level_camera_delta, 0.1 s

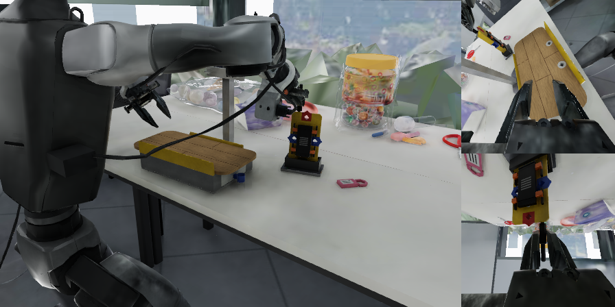R 145 205 781, 51 66 55, -75 2 67, 11. L -156 253 811, 66 60 -45, -74 41 -53, 31. Camera 359, 0 38 92, 100 0 0

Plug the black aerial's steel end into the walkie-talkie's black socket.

R499508499500500500489 L500500500500500500501
